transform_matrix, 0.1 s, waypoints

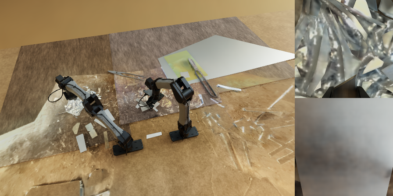R 291 -68 26, 2 2 -100, 58 -81 0, 98. L 457 526 81, 27 9 -96, 33 -95 1, 19. Camera -450 184 1130, 58 -15 -80, -24 -97 0
right matrix: 0.812 0.583 0.023 0.291 0.583 -0.813 0.018 -0.068 0.029 -0.001 -1.000 0.026; gripper: 0.098
left matrix: 0.905 0.326 0.272 0.457 0.314 -0.945 0.086 0.526 0.285 0.008 -0.958 0.081; gripper: 0.019

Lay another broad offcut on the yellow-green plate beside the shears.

right matrix: 0.819 0.573 -0.026 0.288 0.573 -0.819 0.024 -0.069 -0.008 -0.034 -0.999 0.011
left matrix: 0.906 0.325 0.270 0.472 0.314 -0.946 0.085 0.531 0.283 0.008 -0.959 0.032; gripper: 0.014
